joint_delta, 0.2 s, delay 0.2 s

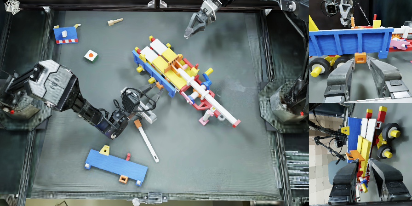R joints -60 24 15 69 83 -49, 222 -106 132, -58 73 -35, 34 -16 -92, 18. L joints -18 39 31 -64 -85 18, 48 -5 61, 70 -71 4, -72 -70 0, 24. Camera -362 5 993, 35 0 -93, 1 -100 0

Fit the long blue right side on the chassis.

R500500500500500500501 L509496499511511501476
